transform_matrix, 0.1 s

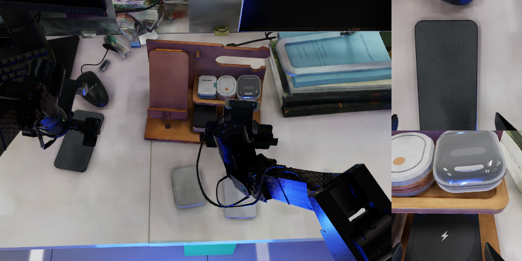R 462 -130 38, 86 -9 -50, -10 -100 0, 74. L 424 247 69, 26 -5 -97, -21 -98 0, 87. Camera -14 -13 854, 49 -2 -87, -3 -100 1
right matrix: 0.498 -0.098 0.862 0.462 -0.048 -0.995 -0.086 -0.130 0.866 0.002 -0.500 0.038; gripper: 0.074
left matrix: 0.944 -0.207 0.257 0.424 -0.201 -0.978 -0.052 0.247 0.262 -0.003 -0.965 0.069; gripper: 0.087

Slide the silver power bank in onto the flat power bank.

right matrix: 0.493 -0.102 0.864 0.453 -0.053 -0.995 -0.087 -0.129 0.868 -0.003 -0.496 0.042
left matrix: 0.944 -0.208 0.255 0.424 -0.201 -0.978 -0.052 0.247 0.260 -0.003 -0.966 0.069; gripper: 0.088
